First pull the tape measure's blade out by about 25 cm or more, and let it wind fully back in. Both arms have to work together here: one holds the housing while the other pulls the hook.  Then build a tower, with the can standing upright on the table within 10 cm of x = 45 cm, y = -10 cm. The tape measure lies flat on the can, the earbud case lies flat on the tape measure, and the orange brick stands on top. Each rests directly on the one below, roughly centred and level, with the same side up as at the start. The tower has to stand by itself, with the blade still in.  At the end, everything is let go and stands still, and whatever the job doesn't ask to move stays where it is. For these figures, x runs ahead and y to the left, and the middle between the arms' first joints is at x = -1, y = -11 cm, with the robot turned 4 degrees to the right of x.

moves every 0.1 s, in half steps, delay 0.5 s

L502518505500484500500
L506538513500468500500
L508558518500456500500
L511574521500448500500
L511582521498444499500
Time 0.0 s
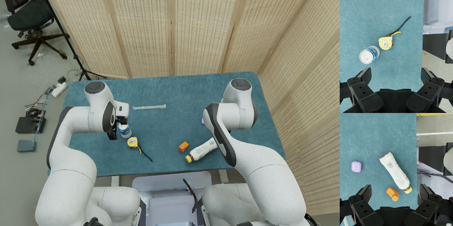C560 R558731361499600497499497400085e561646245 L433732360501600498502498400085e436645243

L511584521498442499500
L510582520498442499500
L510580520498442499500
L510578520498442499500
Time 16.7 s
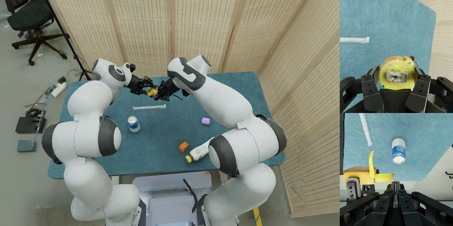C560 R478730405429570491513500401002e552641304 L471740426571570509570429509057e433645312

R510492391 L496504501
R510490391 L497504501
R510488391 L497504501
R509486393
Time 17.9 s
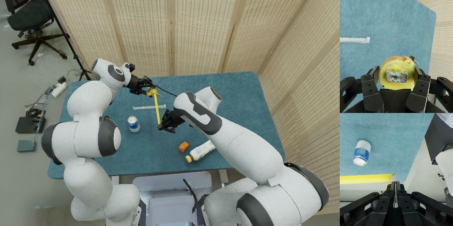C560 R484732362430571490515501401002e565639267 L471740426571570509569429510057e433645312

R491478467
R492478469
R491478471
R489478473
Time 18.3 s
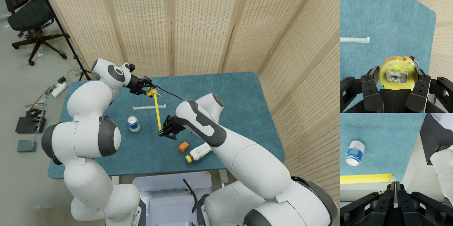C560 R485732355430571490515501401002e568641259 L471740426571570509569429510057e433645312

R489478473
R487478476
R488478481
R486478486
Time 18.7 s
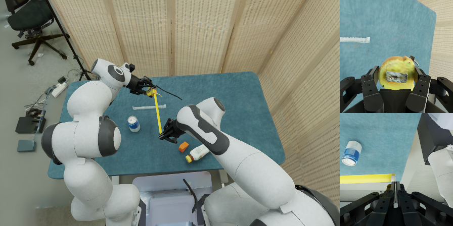C560 R486732350430571491514501401002e570642254 L471740426571570509569429510057e433645312

R485478488
R484478490
R484480492
R486480493
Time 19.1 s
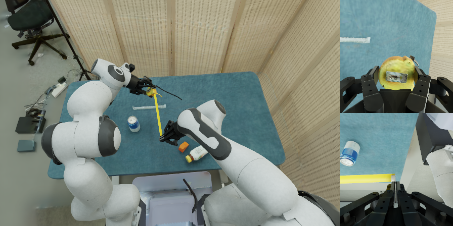C560 R487732348430571491514501401002e571644252 L470740426571570509570429510057e433645312

R491484497
R494490500
R497494501
R497498501
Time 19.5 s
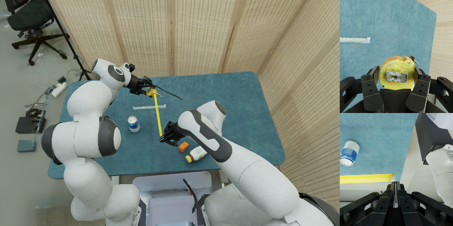C560 R486731347430571491513501401002e572644250 L470740426571570509570429510057e433645312

hold
hold
R495500526
R492500550
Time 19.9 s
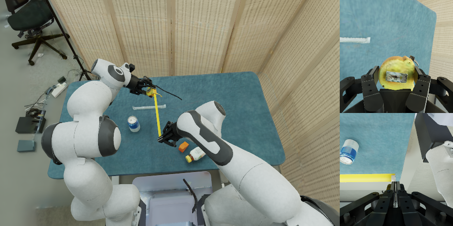C560 R485730346430571492512500401002e572645249 L470740426571570509570429510057e433645312

R490500575
R491504597
R490506609
R493510614
R494512617504494499498
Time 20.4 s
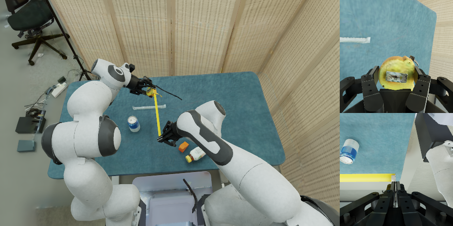C560 R484729348430571492512500401002e571644251 L470741426571570509570429510057e433645312

R496514618505494498498
R496514618505494498498
R498514616506494496498
R499514614506492496498
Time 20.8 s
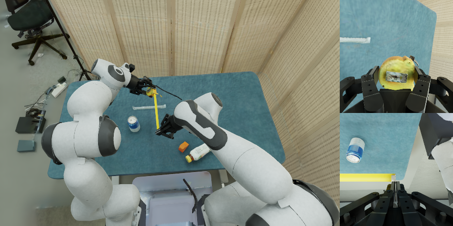C560 R482728358429570491510498401002e567640261 L470741426571570509570429510057e433645312

R500514613506492496498
R500512613506492496498
R500512613505492498498
R500510611503490497498
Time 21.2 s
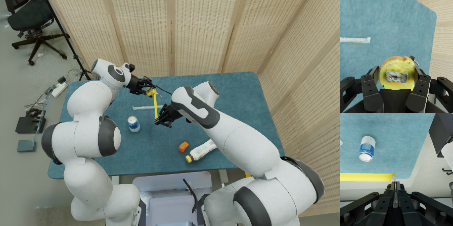C560 R480728371428569492509498400002e562638274 L470741426571570509570429510057e433645312

R499508608503490497498
R502506584503490497498
R500506577503492497498
R501506568503492497498
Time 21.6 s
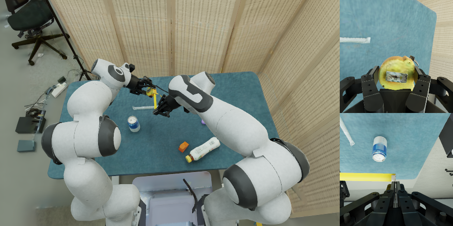C560 R478728385429570493508498400002e558638286 L470740426571570509570429510057e433645312

R500504564503492497498
R502504552503492499498
R502504547503492499498
R502502541503492499498
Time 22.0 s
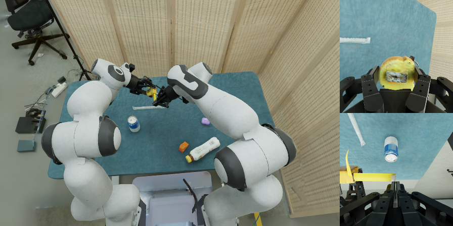C560 R477729399429570493509498400002e554639298 L470740427571570509570429510057e433645312

R503502537503492497498
R502502535503492497498
R503502533503492497498
R503502527503492499498
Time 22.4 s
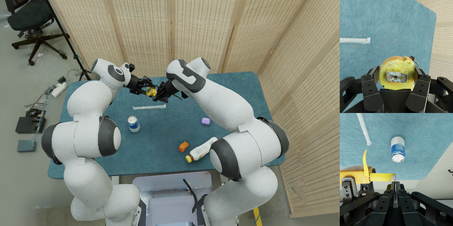C560 R476729406429570493509499400002e552641304 L470740427571570509570429510057e433645312

R503500527501492498498
R501500526501494498498
R503500522503494499498
R502500518503494499498
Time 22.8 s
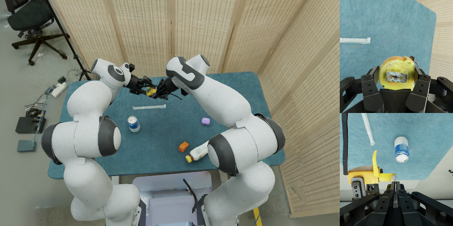C560 R476730409429570493509499400002e551642307 L470740427571570509570429510057e433645312

R502500511501494498498
R503498510501494498498
R503498510501494496498
R503498510501494496498
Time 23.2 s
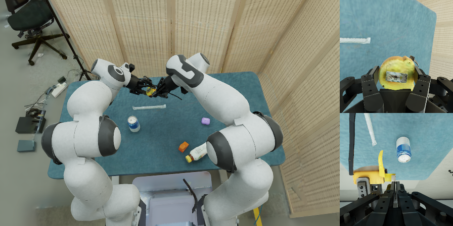C560 R476730412429570492510499400002e550643309 L470740427571570509570429510057e433645312

R504498508501494498498
R502498507
R502498507
R502500505
hold
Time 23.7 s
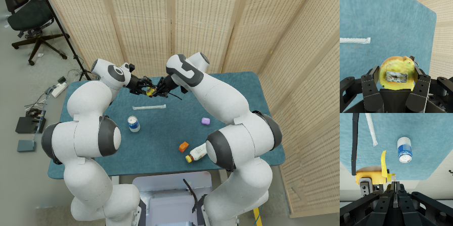C560 R476730412429570492510499401002e550643310 L470741427571570509570429510057e433645312

hold
hold
hold
R519482494502500501540
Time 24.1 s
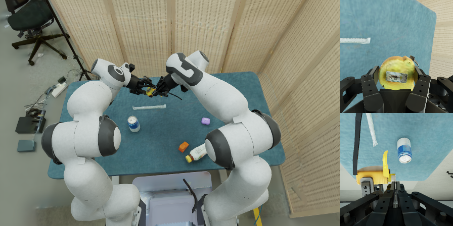C560 R476730413430570491512499401002e550644311 L470740427571570509570429510057e433645312

R536466490502500501540
R538466482503500492540
R540478478504502484540 L494496500
R521510478504504478540 L469492493506512506490
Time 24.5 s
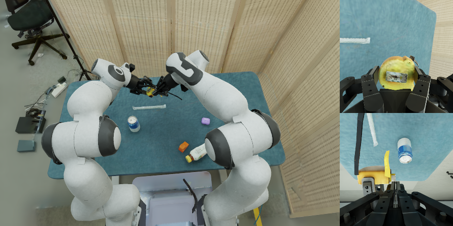C560 R476730414430570491512499401002e550644312 L471740427571570509570429509057e433645312

R500538477503504475540 L446488485510524512490
R483560477503506474540 L422488474515536516490
R475570482503506474533 L409486465515542518490
R473572486505508474524 L404486461515546518490
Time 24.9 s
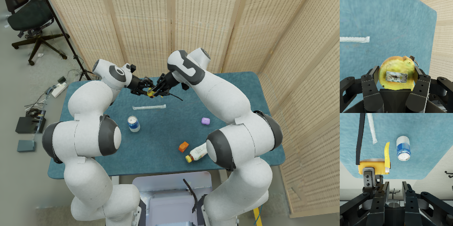C560 R477725413430571490514500401029e551643310 L472742426571570508570429510057e433645313

R473572492505508474514 L405486457515548518490
R475572497508508473505 L407484456515548518490
R475570497508508473500 L410484455515548518490
R475570499507508475500 L409484452514548520490
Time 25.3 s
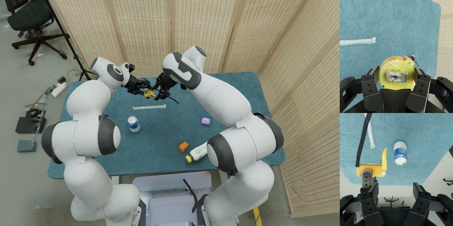C560 R475727408438578489516499401071e550642308 L464742425566575504575434495057e432645313

R473568499507506475500 L410482450516550521490
R472566501506506477500 L408482450516550521490
R470566502506506477500 L408480450515548518490
R468564506508506477500 L408482450514548520490
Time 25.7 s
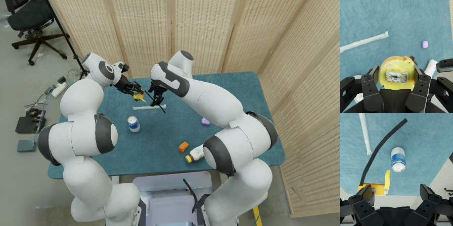C560 R469734406447584490515498401085e547643308 L452742421559581497578442475057e430645313

R465562509508506477500 L408482450514548520490
R463562508508506477500 L408482448514548520490
R461560507508506477500 L410484444514548520490
R461562509508506477500 L408486441512548519490
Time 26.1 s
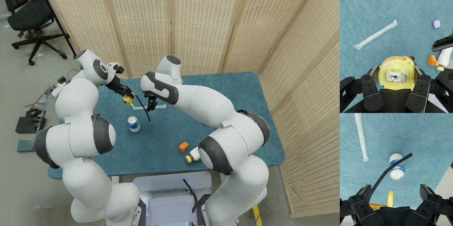C560 R463742403459591491515498401085e543645310 L437742416547588491574456450057e429644311

R461562509507506479500 L410488438514548520490
R461562509507506479500 L410488438514548520490
R460562511507504479500 L409490440516548521490
R460560511507504479500 L408492441518548521490
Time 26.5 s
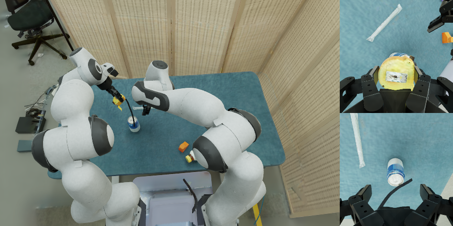C560 R458748401468595493515498401085e539647313 L425742413536593489565467432057e428643309

R461560509507504479500 L410492442518546521490
R474546512505504485500 L437494450514534516490
R479542511505504485500 L444494450512530515490
R485538512505504487500 L449494454510530514490
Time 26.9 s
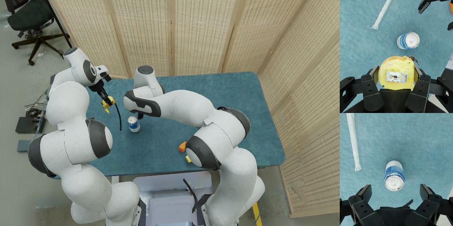C560 R452755399479598495514498401085e533650316 L412741408524596488550478416057e428642305

R487536512505504487500 L450494456510528514490
R490532511504502489500 L459494460509522512490
R491530512503502491500 L463494461507518509490
R494528511503502491500 L467494462507516509490
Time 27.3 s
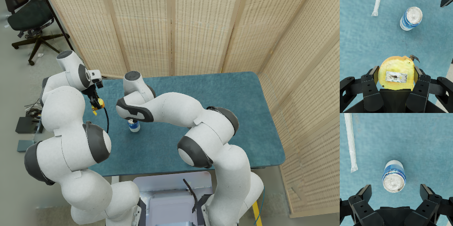C560 R445762398488599497514499401085e527654318 L400741404513599492533488406057e428641301

R494526511503504491500 L471496464505516508490
R494524511503504492500 L472496465505514508490
R494524511503502492500 L474496467505514508490
R497524509505502493500 L474494467505512508490
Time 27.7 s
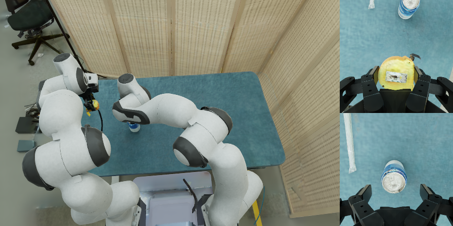C560 R443765397493600498514499401085e524657320 L394740402507600495521494402057e428640297

R497526509505502493500 L474494467504512506490
R498524510504502495500 L479494469504510506490
R500520511 L485496471502506505490
R502516511 L489496473502504505490
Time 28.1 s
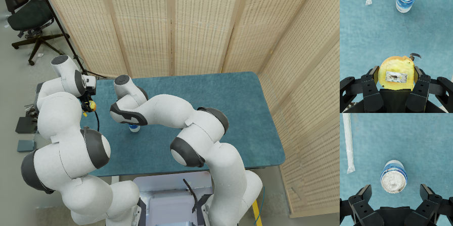C560 R441767397497600498513499401085e521659320 L390740400503600497514497401057e429639295

R507514511 L492496474
R507514511 L492496474
R507514511 L492496474
R504514508 L494494476
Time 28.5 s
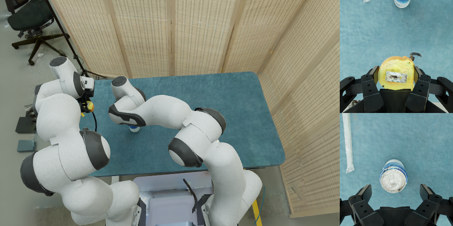C560 R440769397499600499514499401085e520660321 L387740399502600499510499400057e429639294

R501510504 L495496483
R499506504 L497496490
R497500503
R497498503
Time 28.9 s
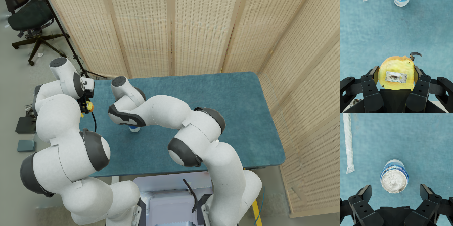C560 R440769398500600499513499401085e520661321 L387740398501600499509499400057e429639293

R497498503 L501504504
L501504504
L501504504
L500502506
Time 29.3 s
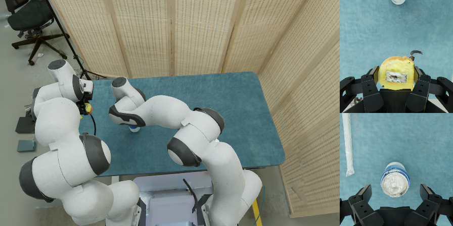C560 R441771398501600499513499401085e519661322 L386739396500600500508500400057e430638290

L500502506
L500502506
L500502506
L500502506
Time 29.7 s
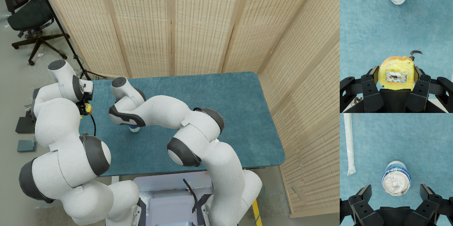C560 R440770398500600500513500401085e519661322 L386739395500600500508500400057e430638290

L501500504
L501498504
L501498504
L501496504
L501498504
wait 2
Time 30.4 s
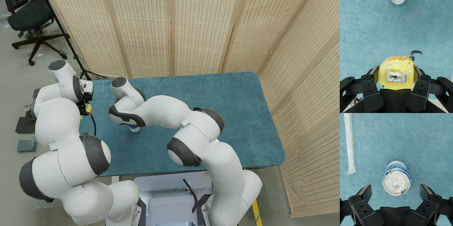C560 R440770398500600500513500401085e519661322 L386740396500600500508500400057e430638291

hold
hold
hold
hold
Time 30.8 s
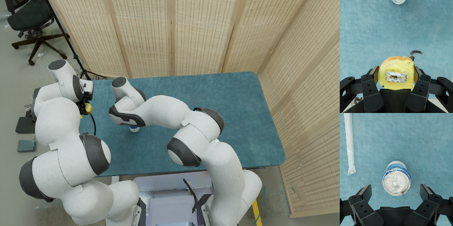C560 R440770398500600500513500401085e519661322 L386740396500600500508500400057e430638291

R501522498
R499538496
R499548496
R499540497
R496534499
R496526499
R496522499
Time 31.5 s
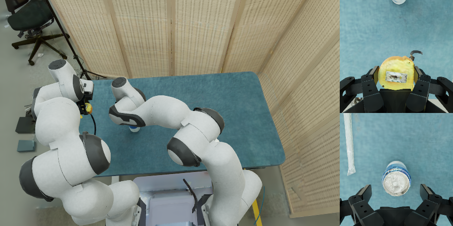C560 R440771398500600500513500401085e519662322 L386740396500600500508500400057e430638291

R496520499
R496520499
R496516499
R498516499
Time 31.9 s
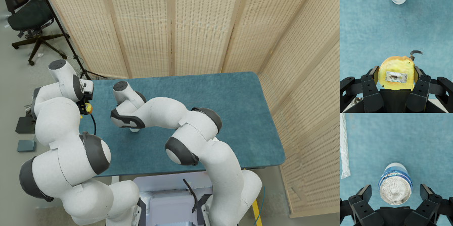C560 R441778398500600500513500401085e517664323 L386740396500600500508500400057e430638291

R498516499
R498512499
R498506499
hold
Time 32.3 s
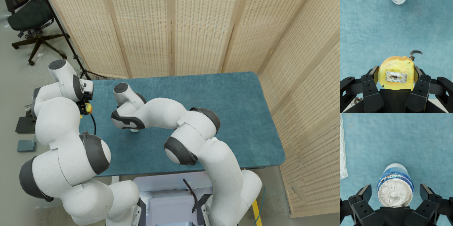C560 R440781398500600500513500401085e517665324 L386740396500600500508500400057e430638291

hold
hold
R498498499500500500460
R498498499500500500460
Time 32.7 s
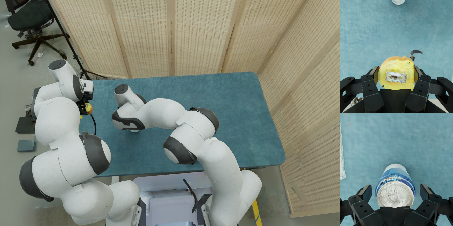C560 R440783398500600500513500401085e516666324 L386740396500600500508500400057e430638291

R498498499500500500460
R498498499500500500460
R498498499500500500460
R498498499500500500460
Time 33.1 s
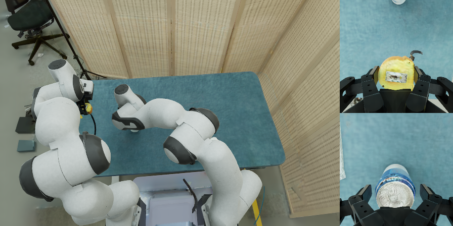C560 R440783398500600500513500401083e516666325 L386740396500600500508500400057e430638291

R501472498500500500460
R501446498
R527440497
R551436493
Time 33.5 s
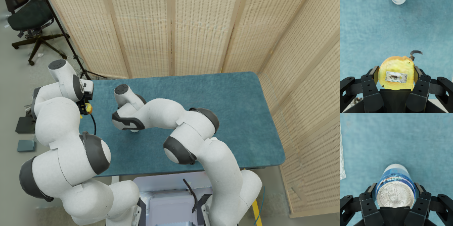C560 R440783398500600500513500401062e516666324 L386740396500600500508500400057e430638291

R579448488
R602462484
R611474481
R613480481
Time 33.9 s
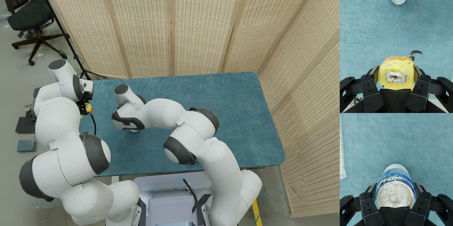C560 R440782398500600501513501401062e517665324 L386740396500600500508500400057e430638291

R609480482
R605480481
R603478480
R599478480
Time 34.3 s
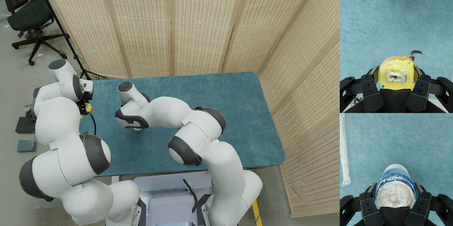C560 R450778398501600500511500401062e522660322 L386740396500600500508500400057e430638291

R574476482
R565482485
R556486486501496504490
R553490487
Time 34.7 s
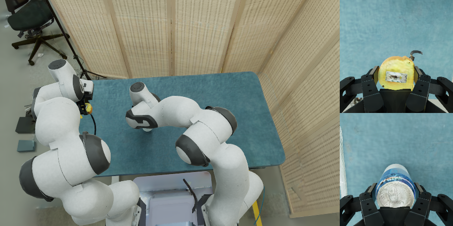C560 R463778397501600500510500401062e527655319 L386740396500600500508500400057e430638291

R544488490
R530494494501496504490
R518498496501496504490
R510500497501496504490
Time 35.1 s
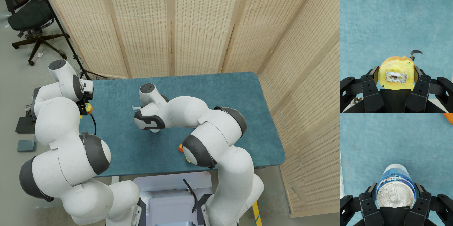C560 R474779395502600500511500401062e532651317 L386740396500600500508500400057e430638291

R507502498501496504490
R506504502501496504490
R503502503501496504490
R502504505501496504490
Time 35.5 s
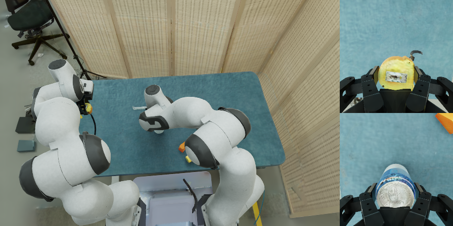C560 R479780394502600500510500401062e534650316 L386740396500600500508500400057e430638291

R502506505
R502504505
R502500505
R502498505
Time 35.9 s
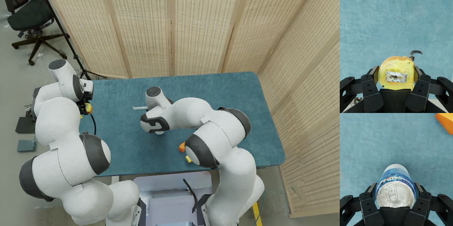C560 R480782393502600500510500401062e534650316 L386740396500600500508500400057e430638291

R502498505
R502498505
R502498505
R503498503
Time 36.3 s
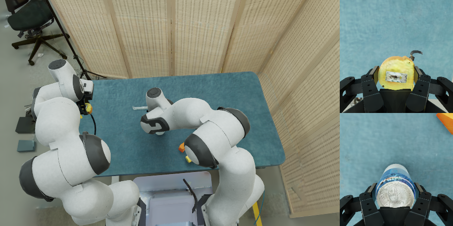C560 R480783393501600500510500401062e534650317 L386740396500600500508500400057e430638291

hold
hold
R499498497
R497498497
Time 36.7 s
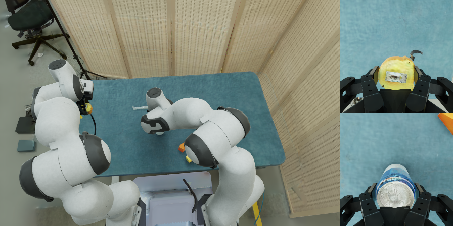C560 R480783393501600501512501401062e534650317 L386740396500600500508500400057e430638291

R497498497
R497498497
R497498497
R497498497
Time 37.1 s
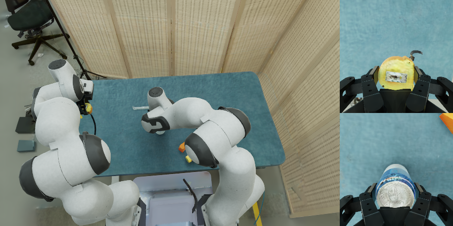C560 R481783394500600500512500401062e534650317 L386740396500600500508500400057e430638291

R499498497
R499498497
R499498497
R499498497
hold
R498498499500500500523 L526506499500504500490
R500496500500500500523 L549512499500508500490
R500496500500500500523 L575518497500512500490
R502498501498500499516 L591522497500512500490
R503472499499500497506 L597522497503514499490
R503446497 L594522498504514499490
R513422498 L585522499504512499490
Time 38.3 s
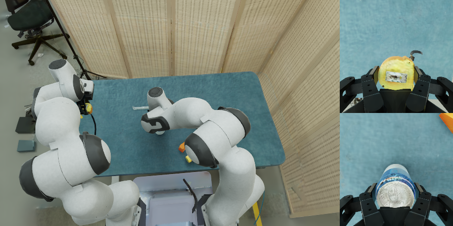C560 R480783394500600500512500401066e534650317 L387740396500600499508499400057e430638291

R521404501 L581522500506510500490
R525414503 L563518502507508498490
R550444509499504497500 L567520503507508498490
R575474516497508497500 L574522501505510498490
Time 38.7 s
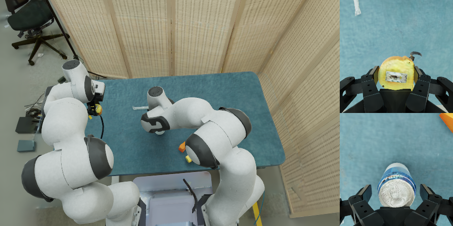C560 R480780394499600501512501401085e536649315 L402743396500600497499497400057e432638289

R596506518497508497500 L586524503505512498490
R606524517497510497500 L594524504505512498490
R605532515497510497500 L597526503507512498490
R599534515499508497500 L595526502507512498490
